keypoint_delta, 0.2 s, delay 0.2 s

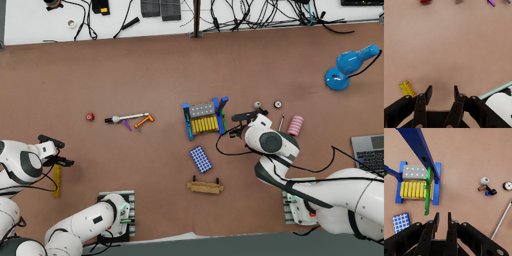R 227 994 133, -6 97 25, 98 0 22, 22. L -633 1073 -19, 16 98 -11, 93 -19 -32, 51. Camera 1203, 0 99 14, 100 0 0

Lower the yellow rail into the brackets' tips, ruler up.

R498502501504500499495500498 L397522480479509493460487446
